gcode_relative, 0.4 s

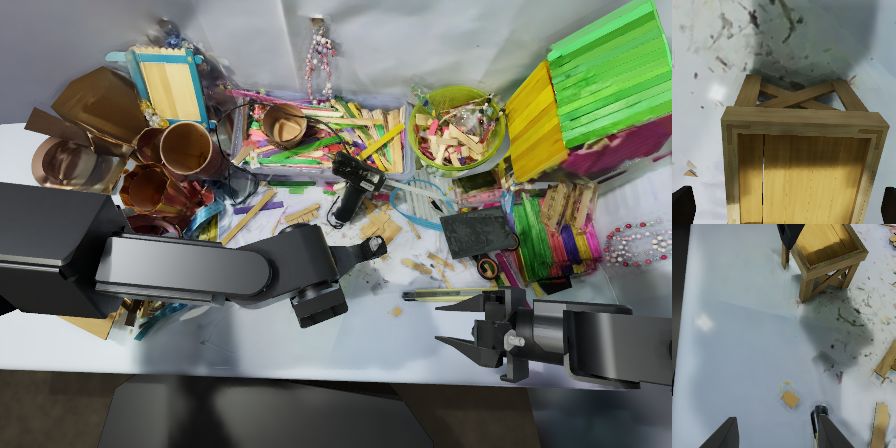R 332 -232 137, -1 75 -67, 100 7 7, 33. L 368 -43 76, -1 2 -100, -87 -49 0, 81. Camera 314 -85 603, 27 3 -96, 15 -99 1

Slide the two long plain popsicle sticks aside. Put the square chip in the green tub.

T1 G91 G1 X4.8 Y8.6 Z-26.1 A-16.0 B-5.2 C15.2 S35.3
T2 G91 G1 X27.5 Y50.7 Z35.2 A-0.3 B0.1 C10.9 S27.8
